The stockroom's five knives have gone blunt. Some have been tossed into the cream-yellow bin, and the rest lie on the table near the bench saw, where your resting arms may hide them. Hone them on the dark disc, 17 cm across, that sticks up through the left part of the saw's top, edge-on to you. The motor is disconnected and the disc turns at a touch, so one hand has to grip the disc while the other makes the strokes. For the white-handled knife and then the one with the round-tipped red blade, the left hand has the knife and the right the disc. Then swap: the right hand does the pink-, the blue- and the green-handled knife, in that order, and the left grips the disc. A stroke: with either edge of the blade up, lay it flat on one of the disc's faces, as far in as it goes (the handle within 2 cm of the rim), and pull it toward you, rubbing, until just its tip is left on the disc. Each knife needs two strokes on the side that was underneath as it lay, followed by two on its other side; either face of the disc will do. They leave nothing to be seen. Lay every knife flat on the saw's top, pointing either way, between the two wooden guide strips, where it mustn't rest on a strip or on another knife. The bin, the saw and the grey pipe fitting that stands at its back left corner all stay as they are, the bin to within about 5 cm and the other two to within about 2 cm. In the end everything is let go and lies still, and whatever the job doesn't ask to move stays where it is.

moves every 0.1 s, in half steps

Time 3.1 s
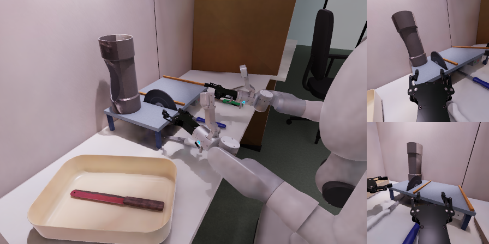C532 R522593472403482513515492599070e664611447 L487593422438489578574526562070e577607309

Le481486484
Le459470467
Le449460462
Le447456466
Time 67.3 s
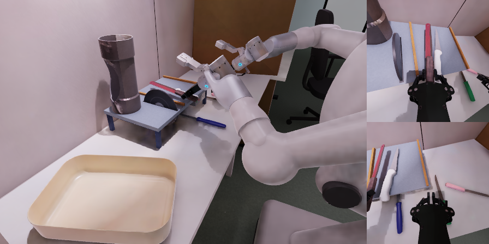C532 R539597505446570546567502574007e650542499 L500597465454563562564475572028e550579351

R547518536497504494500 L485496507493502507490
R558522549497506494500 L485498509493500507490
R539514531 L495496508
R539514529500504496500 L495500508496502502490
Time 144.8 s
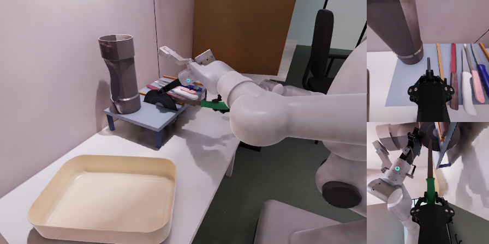C532 R525590428408509462512599493026e662607458 L472591456429558541550500587006e541554353

R435506538
R435506540
R435504538
R435506536
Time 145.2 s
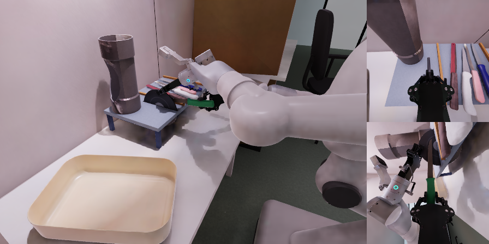C532 R513592436408509462512599493026e651606459 L472591456429558541550500587006e541554353

R435506536
R437506536
R462500519e459494492
R484498503500498500490e481500488
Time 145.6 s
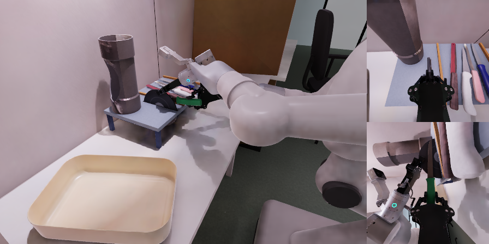C532 R503593441408509462512599493026e642604459 L472591456429558541550500587006e541554353

R495498494
R498502496498498500490
R517496486498496500490
R536494477498492500490
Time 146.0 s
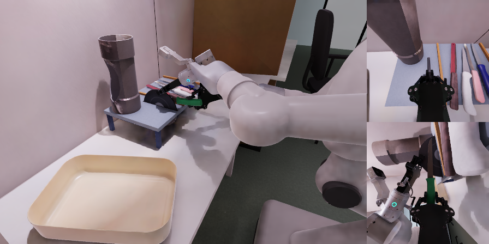C532 R504592439409508460512599493026e642605458 L472591456429558541550500587006e541554353

R555492467500492500490
R565494464500494500490
R548496474e536516481
R546498474500496498490e536516477
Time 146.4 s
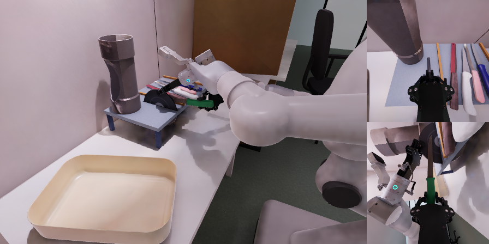C532 R514591433410508456512599493026e650607457 L472591456429558541550500587006e541554353

R555492467498494500490
R548494472
R550498472500496500490
R559494467500494500490
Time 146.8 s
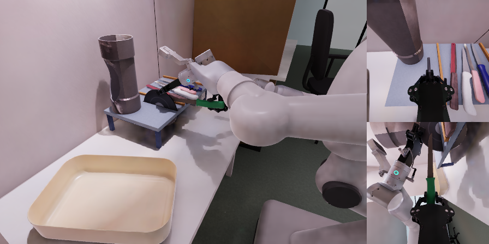C532 R524589427412507453511599493026e658609455 L472591456429558541550500587006e541554353

R548496474
R540498478498496498490e530506481
R542496478498494498490e532506479
R550494476498498500490
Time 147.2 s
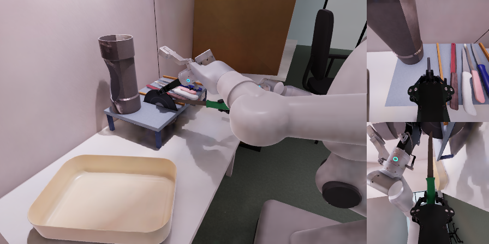C532 R533588422413507451512599493026e665610452 L472591456429558541550500587006e541554353

R548494478
R545496484
R535498489
R522500494
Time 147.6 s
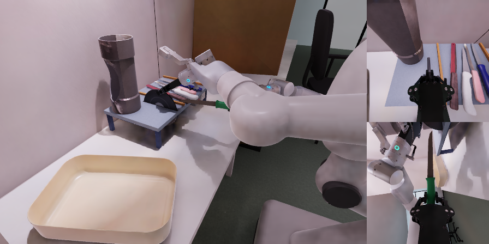C532 R540587419413507451512599493026e672610450 L472591456429558541550500587006e541554353

R505502490
R495500488e492508481
R492498483e490508477
R493498485
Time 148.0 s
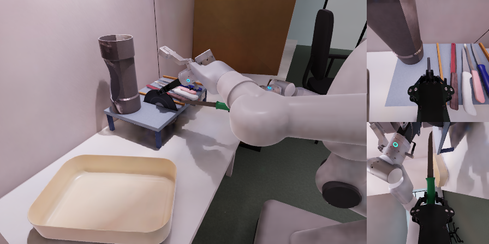C532 R540587417413507451512599493026e672610447 L472591456429558541550500587006e541554353

R493502487
R493502487
R495502488
R497502492
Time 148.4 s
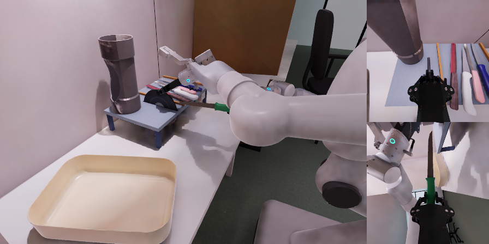C532 R538587414413506451512599493026e670611446 L472591456429558541550500587006e541554353

hold
hold
hold
R475504514
R448508529502502500490
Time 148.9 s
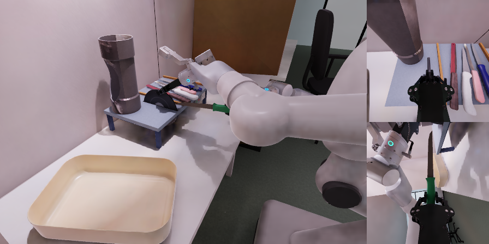C532 R535588416413507451512599493026e667611447 L472591456429558541550500587006e541554353

R437508538
R437506536
R435504536
R437504536
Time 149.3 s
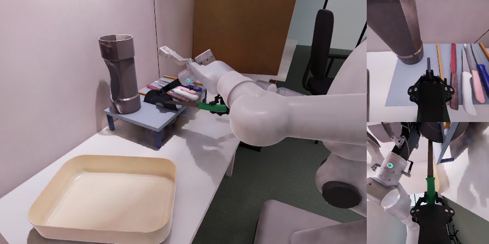C532 R522590423413508452512599493026e655610450 L472591456429558541550500587006e541554353

R437504536
R435504536
R437502536
R437504536
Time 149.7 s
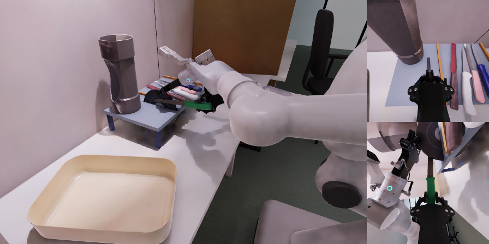C532 R510592431413507452512599493026e644608453 L472591456429558541550500587006e541554353

R435506536
R435504536
R464500523500502500490
R489496511500504500490
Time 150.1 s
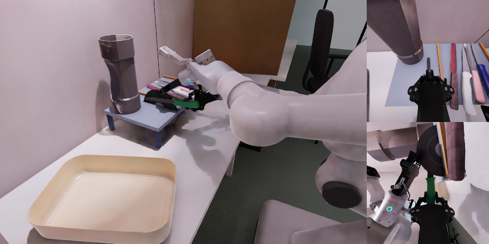C532 R500593436412507453512599493026e635604455 L472591456429558541550500587006e541554353

R503498506500506500490
R505500506500506500490
R522498496502508500490
R539494485502512498490
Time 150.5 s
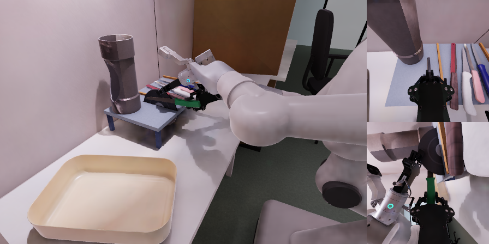C532 R503592435410508457512599494026e639606453 L472591456429558541550500587006e541554353

R556494473500510498490
R565494468
R548498478
R546496478500504500490
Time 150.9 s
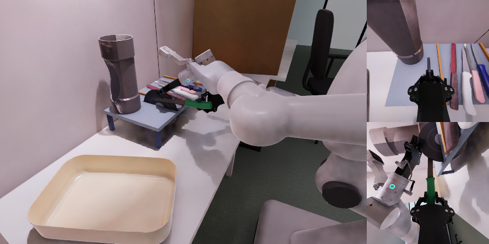C532 R513591430409508460512599493026e649610449 L472591456429558541550500587006e541554353

R556492473502506500490
R550496474
R550498474500504500490
R558496469500506500490
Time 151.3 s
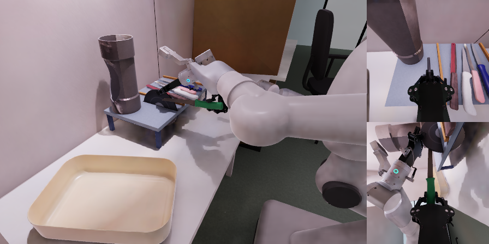C532 R523589425407508464511599493026e658612445 L472591456429558541550500587006e541554353

R548498474
R540498476500502498490
R542496476502504498490
R519500482
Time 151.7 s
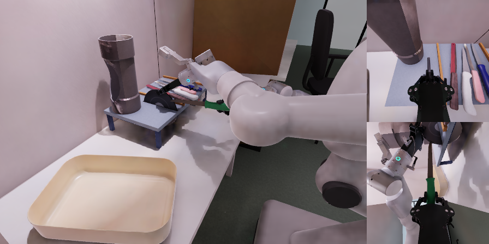C532 R530588420406509466512599494026e665612442 L472591456429558541550500587006e541554353

R492506495
R459508518
R442506529
R437504538
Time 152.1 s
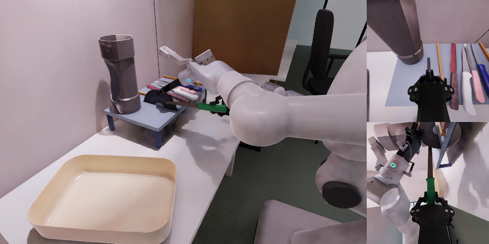C532 R522590423406510466513599494026e659612443 L472591456429558541550500587006e541554353

R437502540
R435504540
R435504540
R435504538
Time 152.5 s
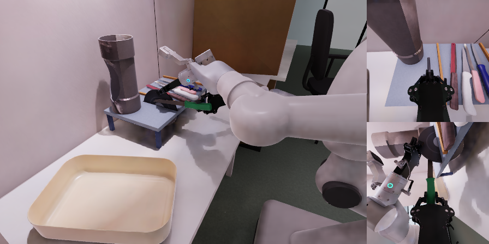C532 R510592430406510466513599494026e648610447 L472591456429558541550500587006e541554353

R435504540
R437502540
R462498527500502500490
R489496513500504500490
